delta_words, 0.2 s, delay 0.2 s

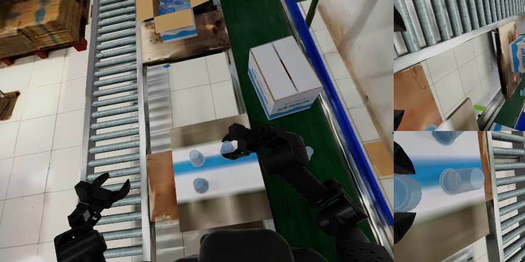R -26 861 265, -70 72 3, 4 0 100, 52. L -462 847 166, 24 56 79, 96 -1 -28, 94. Camera 1032, -15 92 37, 99 16 0

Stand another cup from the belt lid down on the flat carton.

R down 19 tipaway 0 close 29
